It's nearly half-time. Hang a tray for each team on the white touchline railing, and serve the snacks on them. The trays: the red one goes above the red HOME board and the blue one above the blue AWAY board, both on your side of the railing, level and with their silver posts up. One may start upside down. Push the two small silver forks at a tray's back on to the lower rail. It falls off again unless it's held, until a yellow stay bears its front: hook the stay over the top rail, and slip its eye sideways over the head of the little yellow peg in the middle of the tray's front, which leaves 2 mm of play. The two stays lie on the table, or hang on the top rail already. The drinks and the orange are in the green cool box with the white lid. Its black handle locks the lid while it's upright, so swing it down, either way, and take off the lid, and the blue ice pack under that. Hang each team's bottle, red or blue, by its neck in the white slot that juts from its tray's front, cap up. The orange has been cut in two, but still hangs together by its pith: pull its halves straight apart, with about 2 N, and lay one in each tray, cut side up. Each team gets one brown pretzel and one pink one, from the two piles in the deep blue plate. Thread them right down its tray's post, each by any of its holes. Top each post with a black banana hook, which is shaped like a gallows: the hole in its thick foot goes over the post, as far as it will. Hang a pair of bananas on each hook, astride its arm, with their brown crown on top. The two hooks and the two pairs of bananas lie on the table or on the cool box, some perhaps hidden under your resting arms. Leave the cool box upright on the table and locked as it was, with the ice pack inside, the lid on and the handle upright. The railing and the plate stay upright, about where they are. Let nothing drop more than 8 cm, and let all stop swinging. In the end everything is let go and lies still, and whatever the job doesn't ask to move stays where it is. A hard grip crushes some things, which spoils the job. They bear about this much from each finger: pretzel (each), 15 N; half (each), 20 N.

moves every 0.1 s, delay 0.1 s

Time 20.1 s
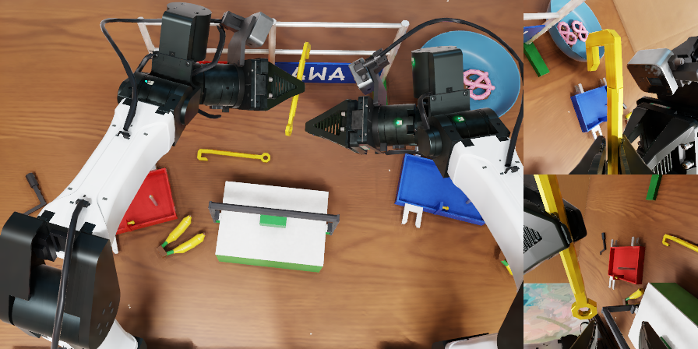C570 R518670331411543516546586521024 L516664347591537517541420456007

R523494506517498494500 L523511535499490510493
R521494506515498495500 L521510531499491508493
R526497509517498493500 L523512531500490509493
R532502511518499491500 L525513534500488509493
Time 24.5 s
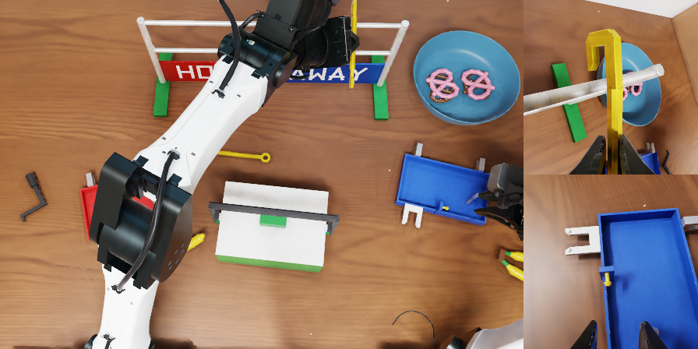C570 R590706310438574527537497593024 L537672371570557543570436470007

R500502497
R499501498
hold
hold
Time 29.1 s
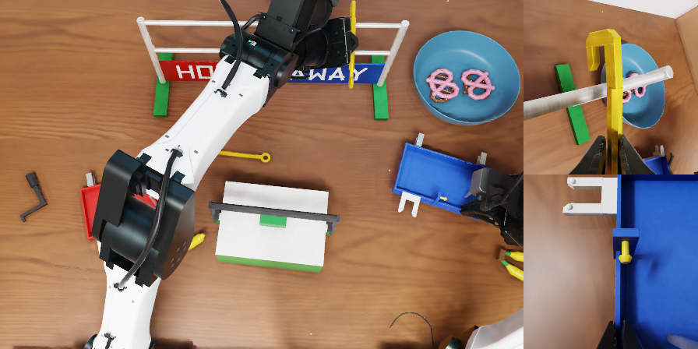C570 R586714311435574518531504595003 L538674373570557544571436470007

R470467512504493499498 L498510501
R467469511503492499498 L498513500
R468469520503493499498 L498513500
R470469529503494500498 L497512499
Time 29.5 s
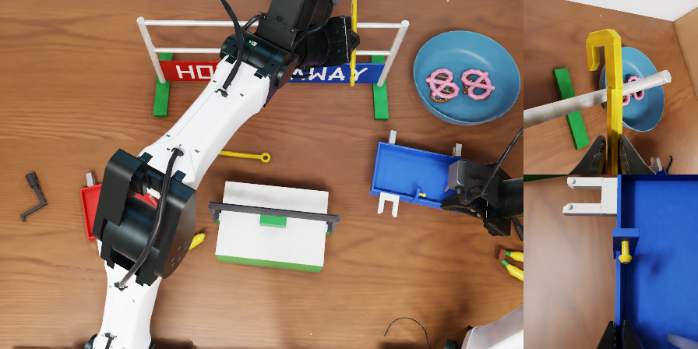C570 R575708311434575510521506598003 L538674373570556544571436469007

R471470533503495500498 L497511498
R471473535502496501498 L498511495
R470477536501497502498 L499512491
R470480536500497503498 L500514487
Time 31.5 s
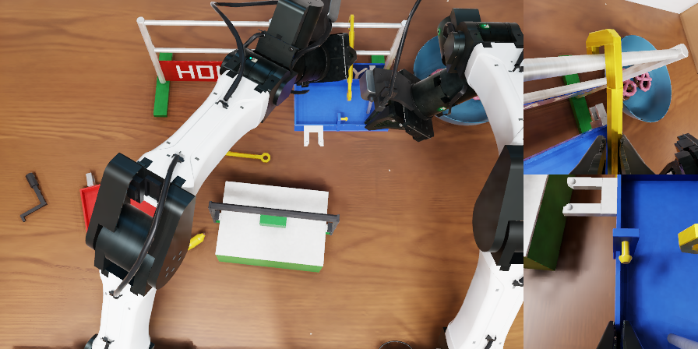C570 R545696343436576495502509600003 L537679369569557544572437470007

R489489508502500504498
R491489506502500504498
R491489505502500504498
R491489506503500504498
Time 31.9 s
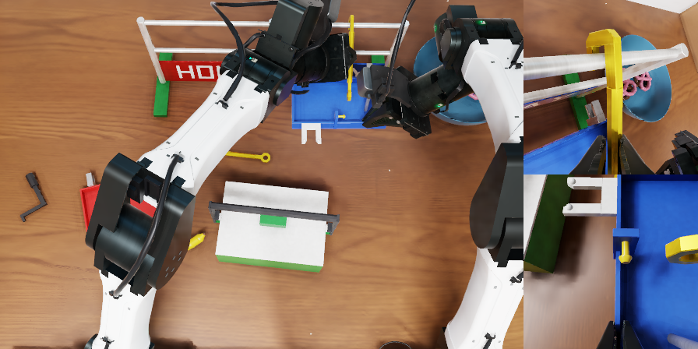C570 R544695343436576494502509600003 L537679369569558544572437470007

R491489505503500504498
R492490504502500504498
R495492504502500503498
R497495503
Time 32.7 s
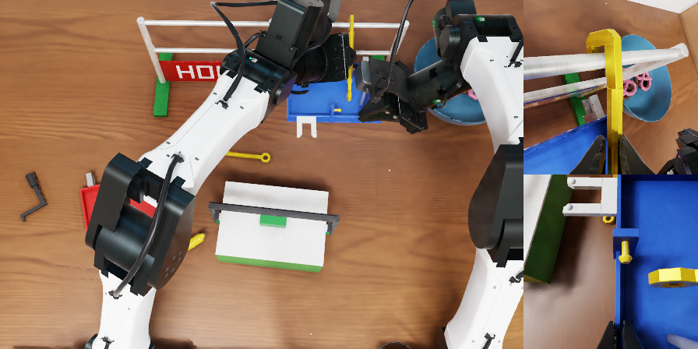C570 R542693345433574496502507600003 L537679369569558544572437470007

R500501502501500500498
R499503504502501500498
R499503505
R499503504
R500503501
R500503501
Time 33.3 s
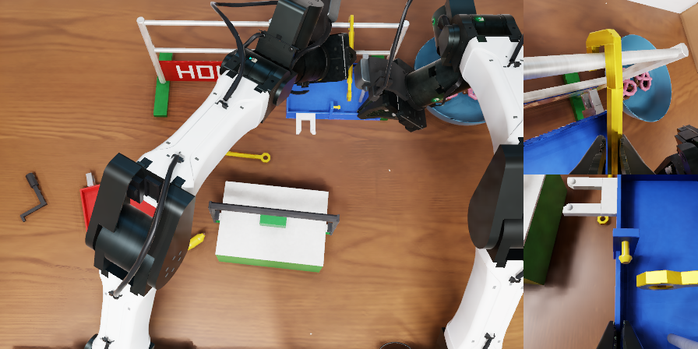C570 R541693346433574498502505600003 L537679369569558544572437470007

R500503501
R500503500
R500503501
R500503500
R500502500
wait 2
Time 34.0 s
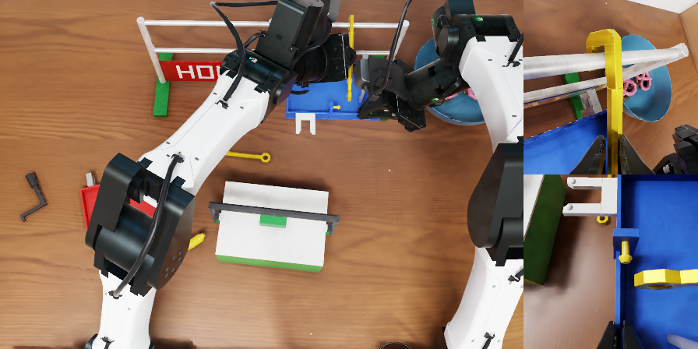C570 R541693346433574497502506600003 L537679369569558544572437470007

hold
R502500502
R504499505
R504499506 L498501502503500498493
R504499505 L496502503506500496493
R503499504 L498504501508500497493
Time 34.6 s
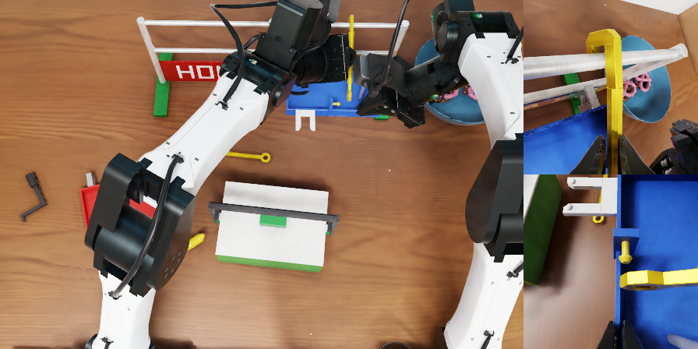C570 R541694348433574498503506600003 L537679369570556545571437468007

R503499504 L501504498508501499493
R503500505 L501505499508501500493
R504500506 L500505500509501501493
R504500507 L499503501507500502493
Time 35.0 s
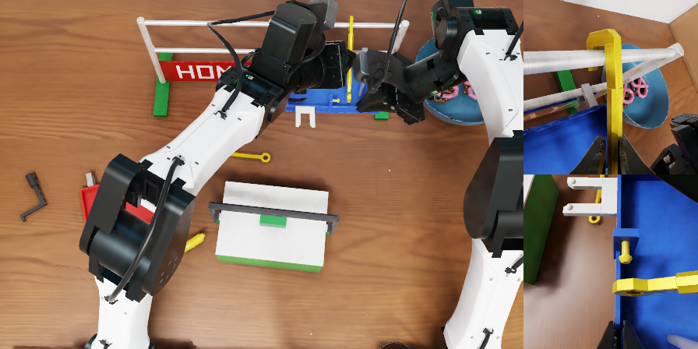C570 R541694350433574498502505600003 L537680369572549549568437463007

R504500506 L499503500504500502493
R503500504 L500502501503500502493
R503500503
R504500502
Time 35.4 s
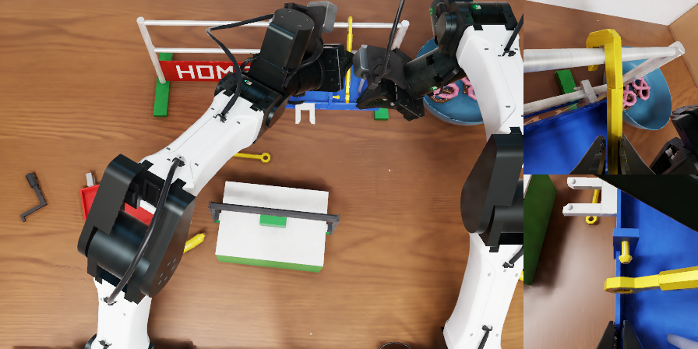C570 R541694351432574497502506600003 L537680369572548551569439460007

R504501502
R504501502
R503501502
R502501501
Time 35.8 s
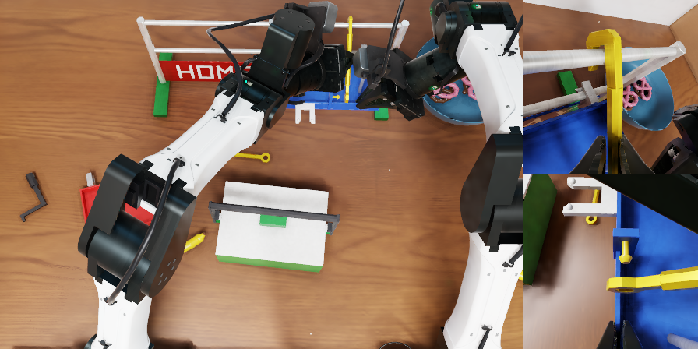C570 R541694351432574497502506600003 L537681369571548552569440460007

hold
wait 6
L498500500
L495501501
L494501502500500500494
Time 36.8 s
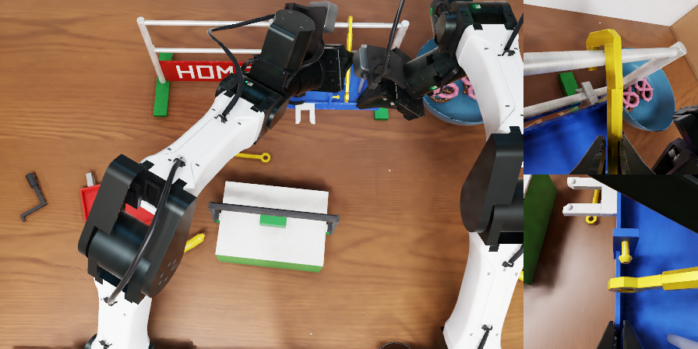C570 R541694351432574497502506600003 L537681369571548552570441459007

L492500502
L491500501
L492500500
L492500500
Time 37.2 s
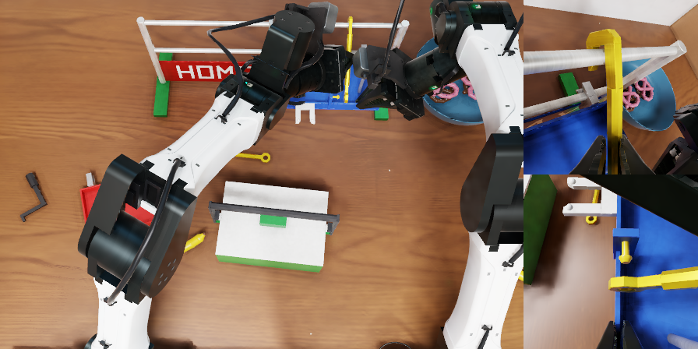C570 R541694351432574497502506600003 L537681369571547552570442458007

L493500501
L493499501
L493499501
L493499502
L494499502
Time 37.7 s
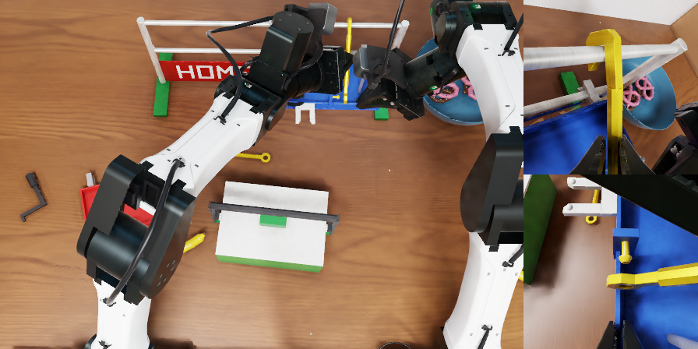C570 R541694351432574497502506600003 L536681369571547552570442458007

L495499501
L496499501
L498500501
hold
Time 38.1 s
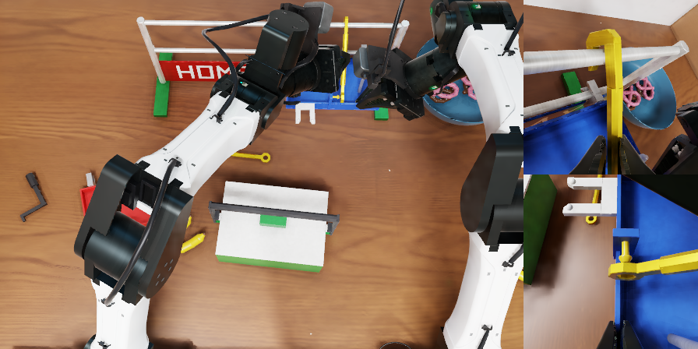C570 R541694351432574497502506600003 L535681369571547552569441459007

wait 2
L499500500
L498500499
L497500499
L496500499
L495500500
L494500500
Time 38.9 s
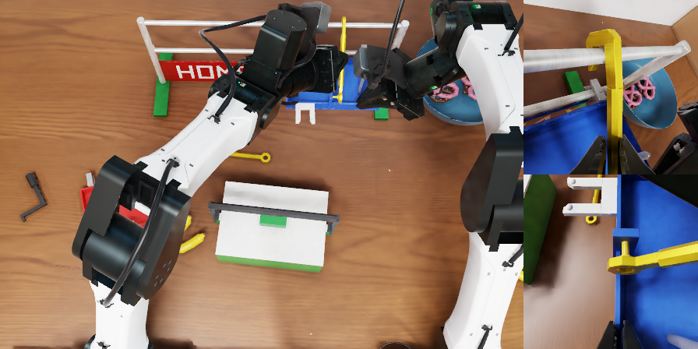C570 R541694351432574497502506600003 L534681369571548552570441459007

L493500500
L493500500
L496501499
hold
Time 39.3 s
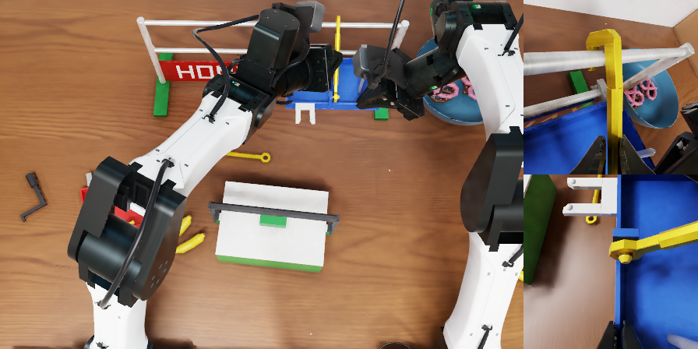C570 R541694351432574497502506600003 L532680370571548552570441460007

hold
hold
hold
R501500500500500500520 L501501499501502500523
R501500500500500500520 L501500499500502500523
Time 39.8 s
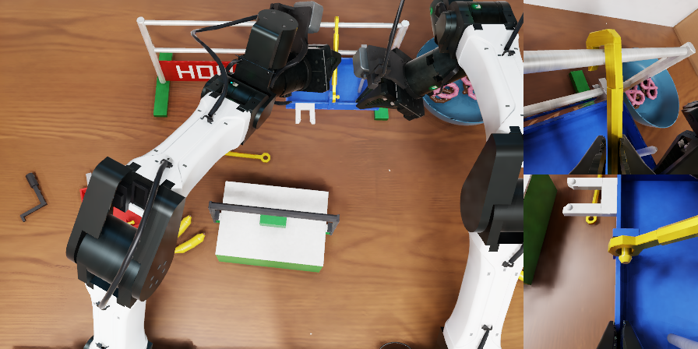C570 R541694351432574497502506600006 L531681369570548552570441460011

R500500499500500500513 L501499500501502500516
R497500498 L503498499
R496500498 L504498499
R496500497 L503498499
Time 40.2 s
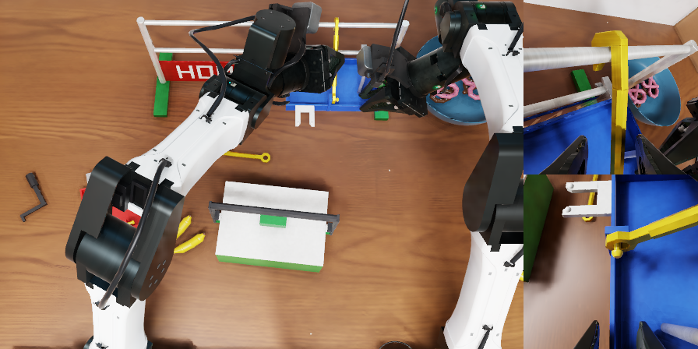C570 R543694352432574498503505600021 L531681369571548552570441459029

R497500498 L503498500
R498500498 L502499500
R503493503501500500500 L493492495500499500500
R507485507503500500500 L484486490
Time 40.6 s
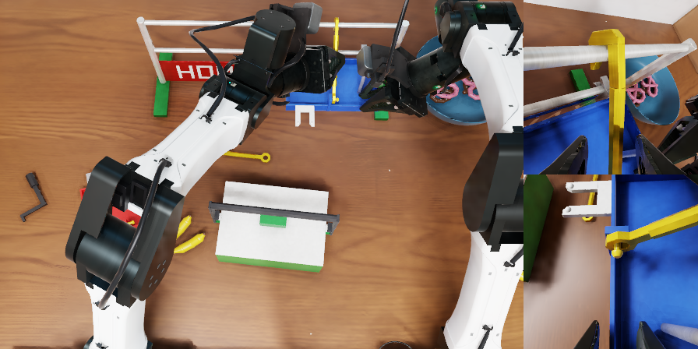C570 R543694352432574498503505600021 L531681369571548551570441459029

R512477507504501499500 L477482486499498499500
R515473506504501499500 L473478487498497498500
R520472500503504500500 L474486488492494498500
R522472496503507500500 L477496489486492498500
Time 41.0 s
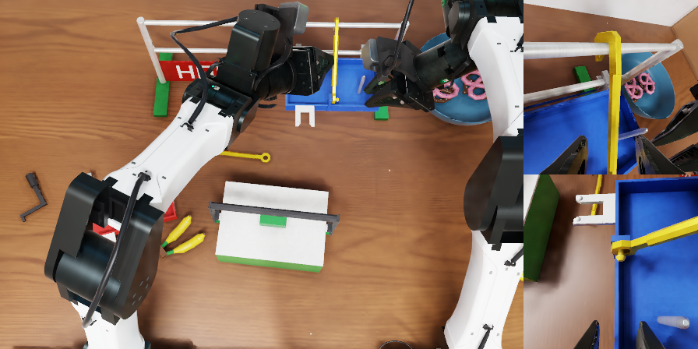C570 R545688352432574498503506600021 L525676366570549552570440461029

R523470494504511500500 L479503490482490497500
R521463492506514500500 L479504491480488496500
R521459493508518501500 L480501492480487495500
R521459491507521502500 L481497492481486494500
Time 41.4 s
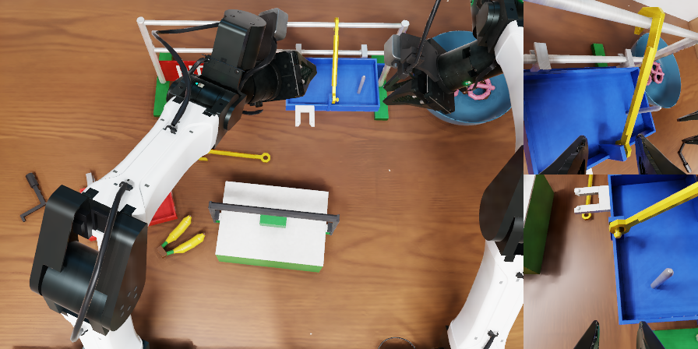C570 R551683351433574507513502599021 L518679361565559547573435480029

R522462488505523504500 L482494493482485494500
R521465486505524506500 L482492493483484494500
R520467484505524507500 L482492494483484495500
R519469481505524508500 L482492495483483495500
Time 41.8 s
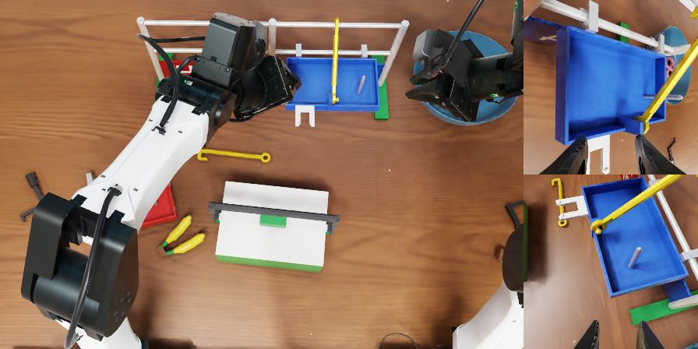C570 R558674348435570529534492594022 L511682357561568541573432505029

R517471479505524510500 L482492497483482496500
R516473477505524511500 L483491498484482496500
R515476474505523512500 L484492499485482496500
R514479472505523513500 L484494499485481497500
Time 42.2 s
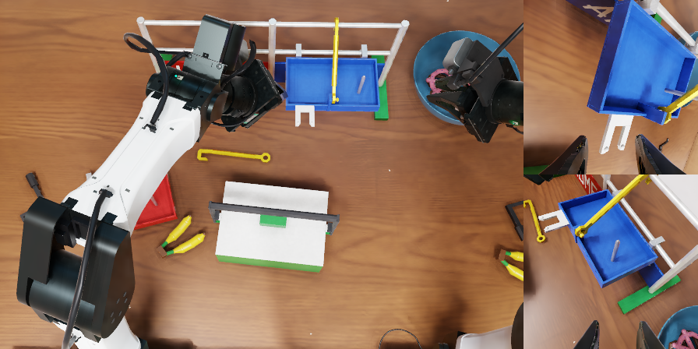C570 R564668343440562551555485582022 L506685352556576533570435531029

R513483470505522514500 L484496499485481498500
R511486469506521515500 L484498500485480498500
R509490468506520516500 L484502502485480499500
R508493467506519517500 L484506501484480500500
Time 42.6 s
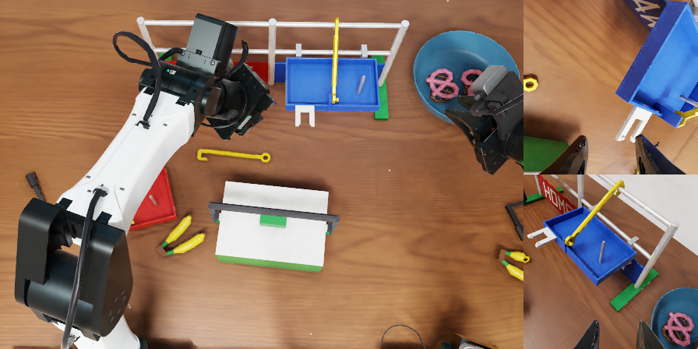C570 R569664333449547572575483564022 L501687348552582526561444556029

R507498466507518517500 L485510502484479501500
R506502465508517518500 L485516503483479501500
R504507464508516519500 L485521503482479502500
R503511464508515520500 L485524503481478503500
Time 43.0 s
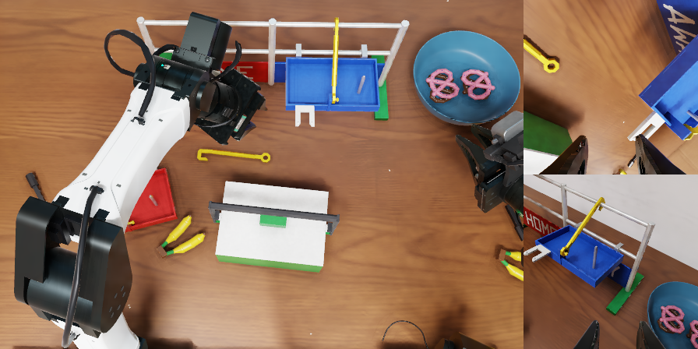C570 R570664322458528586587484547022 L497690346548586519550455574029

R502509468510512521500 L485524502481478504500
R501506471512510522500 L485523502481477504500
R501503481507506519500 L484523501481477504500
R501501491500503516500 L484523501481476505500
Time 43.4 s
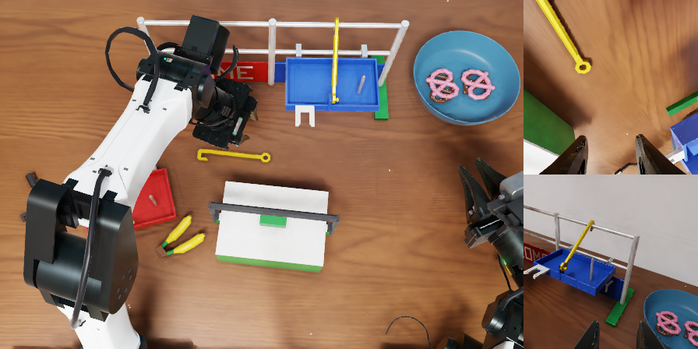C570 R570666314464508593592488536022 L494696343543589511538471588029

R502498498498502511500 L485523500481476506500
R503497499499503506500 L486523500483478506500
R503498499499503503500 L489518502488482505500
R503498500500503502500 L492517503491486505500
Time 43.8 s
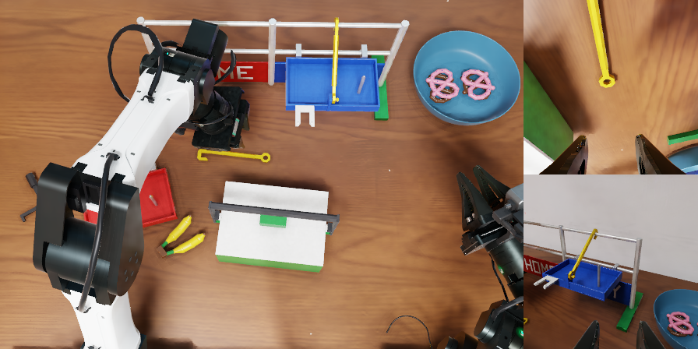C570 R570666312464505593593497536022 L491702341539592502521489597029

R504498500500503502500 L494516503493490504500
R504497500501503501500 L496517502494492504500
R503498500 L497516502495493504500
R503499500 L497516500495494504500
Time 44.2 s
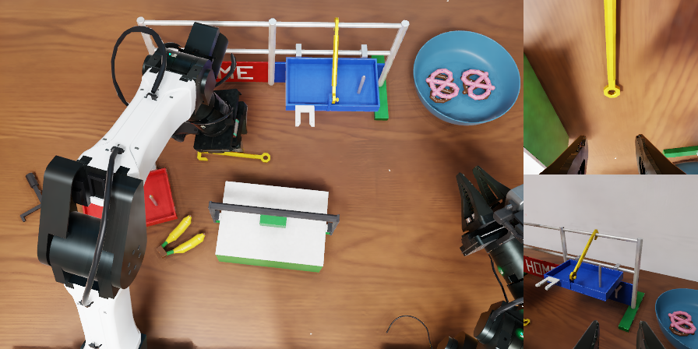C570 R570665312464505593593498536022 L490705341538593499513495599029

R503500501 L497518500495494504500
R503500501 L497519500495494504500
R502500500 L496518499495495504500
L496516498496496504500
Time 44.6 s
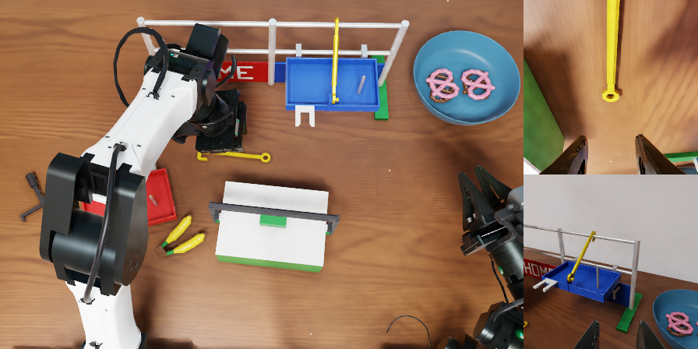C570 R570665312465504594594498535022 L491706341538593499510497599029

L496514498496497504500
L495514498496497504500
L495514498496497504500
L495514498496497504500
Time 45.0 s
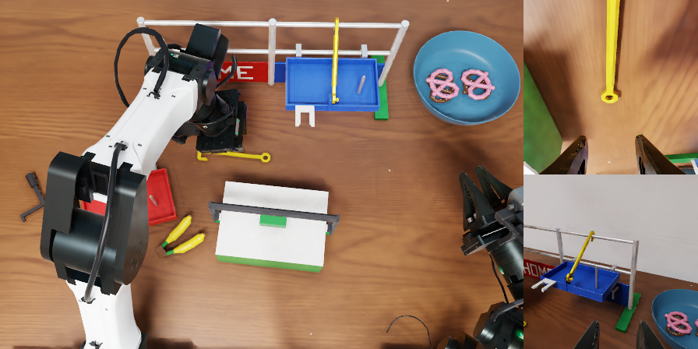C570 R570665312466504594594498534022 L491707342537593499509497600029

L496512498497498504500
L497507498498499503500
L499503498
L500501498
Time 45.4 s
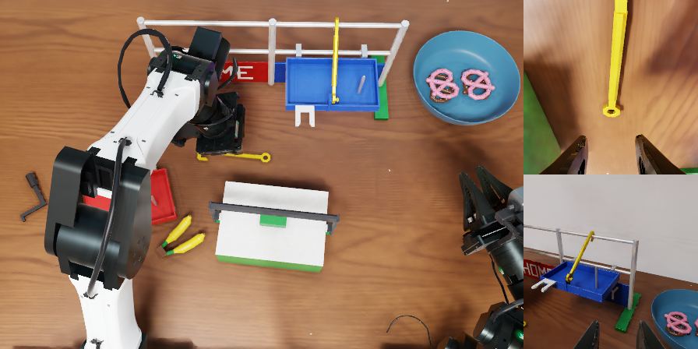C570 R570665312466504594594498534022 L489710342534594498507500600029

hold
hold
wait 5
L503511500500503500500
L506520501500505501500
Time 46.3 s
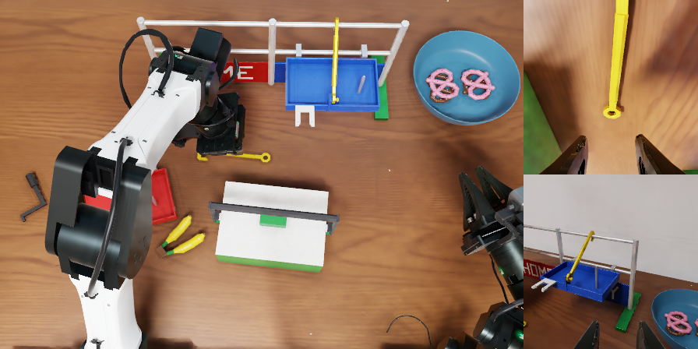C570 R570665312466504594594498534022 L489710341534594497507500600029

L506523500500506501500
L506521499500505501500
L504516500501504500500
L503513501
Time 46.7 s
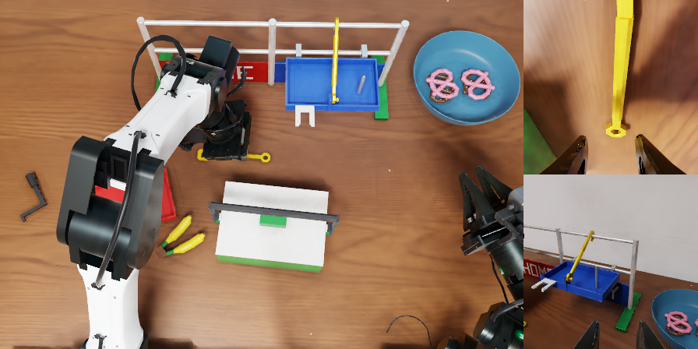C570 R570665312466504594594498534022 L492717341533594495511502599029

L502512500
L503511500
L503509500
L503509500
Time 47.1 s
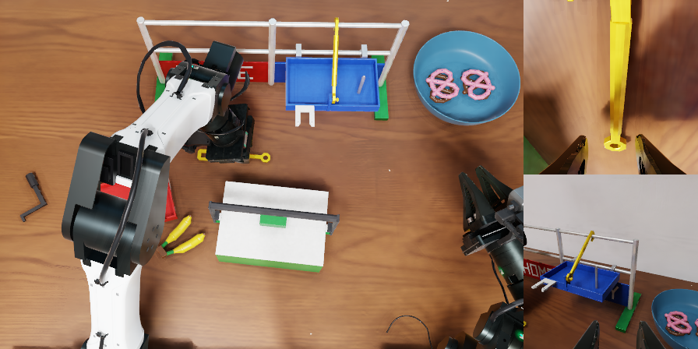C570 R570665312466504594594498534022 L493720341533594494512502599029

L502510500
L502509500
L501507499
L501504500
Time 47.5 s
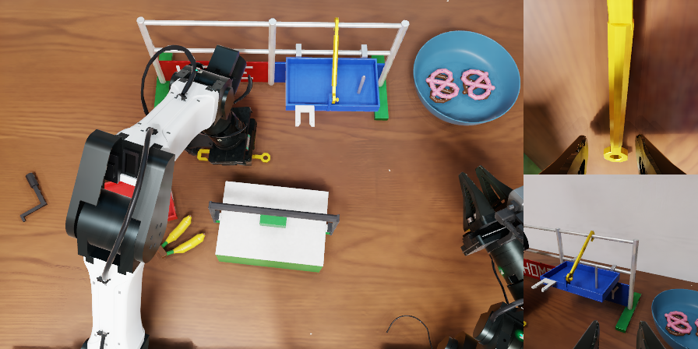C570 R570665312466504594594498534022 L493723341533594494513501599029

L500502500
hold
hold
hold
hold
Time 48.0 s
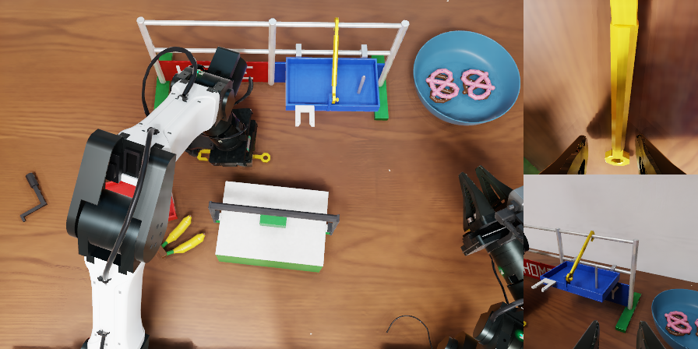C570 R570665312466504594594498534022 L494723341533594494513501599029

hold
L500500501501500500471
L500500501501500500471
L500499500500500500491
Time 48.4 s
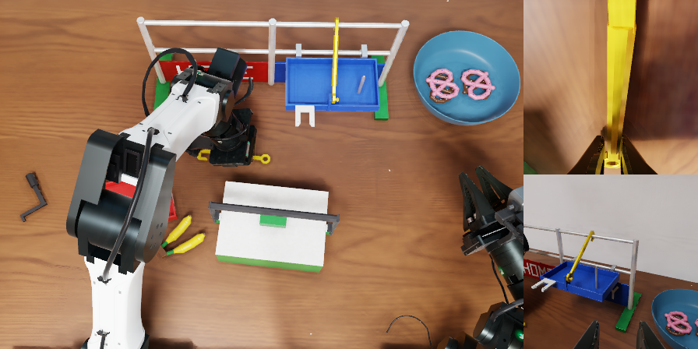C570 R570665312466504594594498534022 L494724341533594495513501599008

L500499499500500501493
L500499499500500500493
L500499499500500500493
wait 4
R493494506497496502509 L500485503502500499493
R487487511495492503509 L500470507504500498493
R485480512496490502500 L501463511506500498493
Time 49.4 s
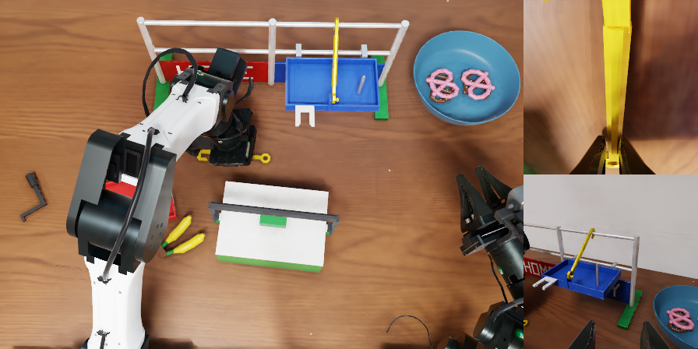C570 R570666312464507593593501536028 L493724340532594494513502599008

R482473514496489501500 L501454507509502495493
R477476516492487503500 L500448500511505493493
R473477517490485503500 L501449495513509490493
R472477518490484503500 L503457490514513488493
